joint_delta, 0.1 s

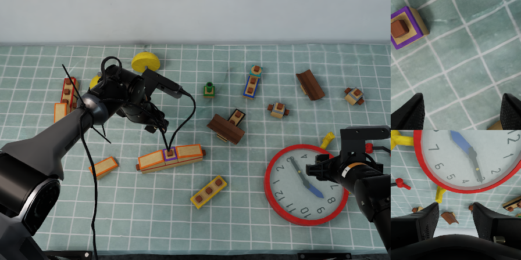R joints 3 55 -30 -7 37 7, 234 -297 138, 52 -3 -85, -2 100 -4, 47. L joints -28 106 -77 0 57 3, 352 126 92, 14 -3 -99, -50 -87 -5, 54. Camera -7 -3 852, 40 0 -92, 1 -100 0

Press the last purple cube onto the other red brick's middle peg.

R498490496495500500501 L539524472519460344501
